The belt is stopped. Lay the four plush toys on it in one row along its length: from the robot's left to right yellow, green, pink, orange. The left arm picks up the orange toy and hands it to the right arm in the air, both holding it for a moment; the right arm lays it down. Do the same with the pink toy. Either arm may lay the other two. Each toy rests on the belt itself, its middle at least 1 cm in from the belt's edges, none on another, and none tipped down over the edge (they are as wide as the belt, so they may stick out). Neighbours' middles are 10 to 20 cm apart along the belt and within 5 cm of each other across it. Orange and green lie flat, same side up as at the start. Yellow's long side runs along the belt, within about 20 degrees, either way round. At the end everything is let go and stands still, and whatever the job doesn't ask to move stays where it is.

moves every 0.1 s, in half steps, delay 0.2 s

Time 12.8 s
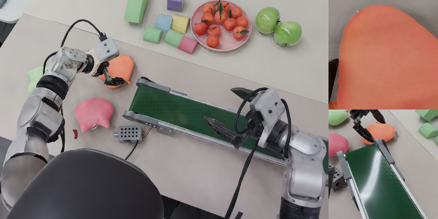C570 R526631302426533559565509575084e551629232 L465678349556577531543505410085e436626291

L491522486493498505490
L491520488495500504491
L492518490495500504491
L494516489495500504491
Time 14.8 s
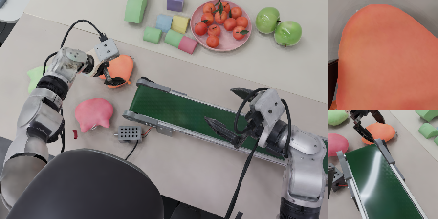C570 R526631302426533559565509576080e551629232 L465678349556577531543506410082e435626291

R488506496528488479500 L516438479496504500490
R490506495523490481500 L526440484498506494490
R490504495522490483500 L541438478499508492490
R490504495522490483500 L546438470497508493490
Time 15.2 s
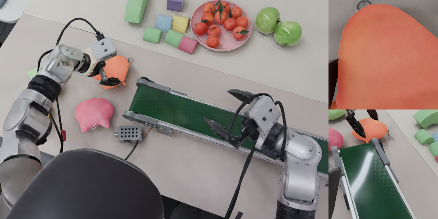C570 R525632301427532561562492578074e550631230 L464672346552581528542504409082e430625289

R490508495523490483500 L552428463499512492490
R490506497517492487500 L540446475499508492490
R490504495519492487500 L541448472500508494490
R490506495520492484500 L548444467500508494490
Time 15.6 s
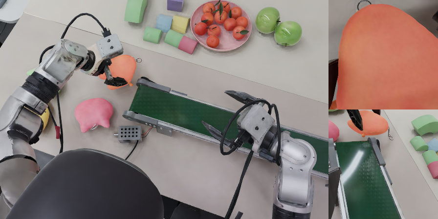C570 R524633300427531561556477579074e549632228 L470664340555580523538501407082e427623289

R489508493523490483500 L557432459500512494490
R490504497517492487500 L541448474502508493490
R492506495517492487500 L542458469500508494490
R492508495518492485500 L550460462499510492490
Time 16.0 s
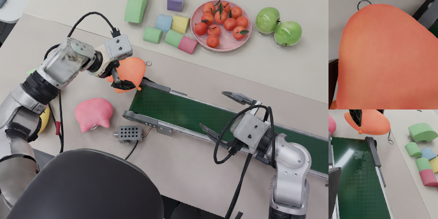C570 R522633300427530561550463578074e548634227 L477656334557580519533499406082e427621290

R489510493522490483500 L563454451499512492490
R492506496515492488500 L545462466502508493490
R492508496515494488500 L544468464500508494490
R492508495516492486500 L553470459500510494490
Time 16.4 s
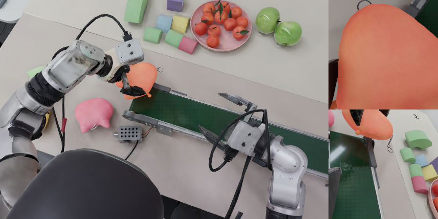C570 R522635299427530562543450575074e547635226 L485652327559580514528496404082e430622291

R490510495522490483500 L566468448499512492490
R492508496515494488500 L546474464502508493490
R492508495515494490500 L544474464500508494490
R492508495517492487500 L549472460500508494490
